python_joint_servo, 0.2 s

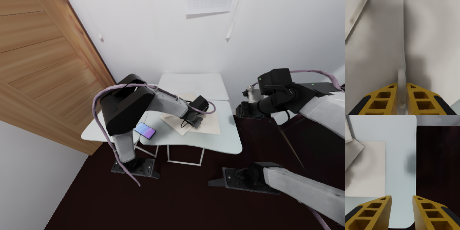R joints 6 64 52 -52 3 6, 261 -253 161, 45 0 -89, 1 -100 1, 26. L joints -50 110 62 -16 -5 -11, 285 -41 24, 36 -28 -89, -62 -79 -1, 8. Camera -60 31 554, 59 12 -80, 12 -99 -6
right.servo_j([0.111, 1.108, 0.910, -0.909, 0.061, 0.097])
right.gripper.move(0.026)
left.servo_j([-0.879, 1.912, 1.086, -0.285, -0.093, -0.193])
left.gripper.move(0.008)

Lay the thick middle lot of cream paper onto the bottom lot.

left.servo_j([-0.880, 1.878, 1.090, -0.293, -0.097, -0.196])
left.gripper.move(0.000)
